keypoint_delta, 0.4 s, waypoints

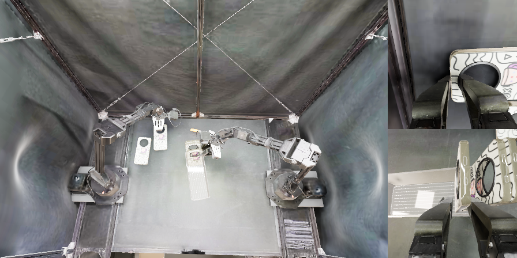R 38 1123 379, -68 70 -22, -15 17 97, 18. L -204 1239 599, 1 100 0, 8 0 -100, 12. Camera 1255, 0 91 42, 100 0 0

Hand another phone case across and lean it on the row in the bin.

R509498500498501506499499497 L501488499498500513500500490
